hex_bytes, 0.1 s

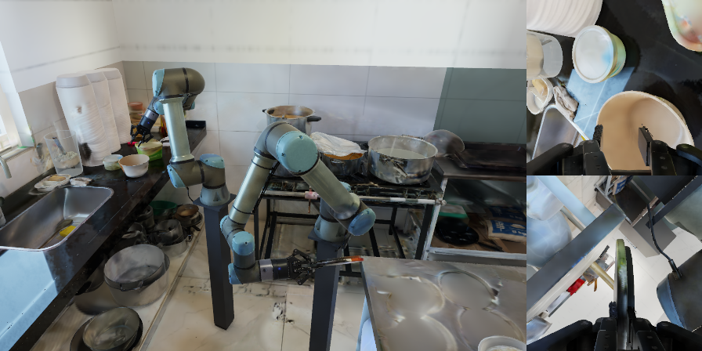R 200 859 991, 99 -2 14, -11 -72 69, 11. L -746 740 1902, -51 81 -29, 76 58 28, 40. Camera 947, 0 45 89, 100 0 0

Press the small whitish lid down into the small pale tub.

8298B56FA7DD825661FFF6F88B776B81D7B97DC740
